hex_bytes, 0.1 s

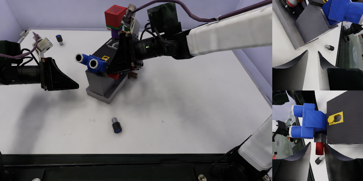R -63 332 368, -93 36 9, 32 66 68, 31. L -199 398 361, 94 19 28, 33 -66 -67, 23. Camera 483, 2 76 65, 100 -3 0

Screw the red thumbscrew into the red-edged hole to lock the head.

8067F37FD7B780C78CA88800800800800800800BD1
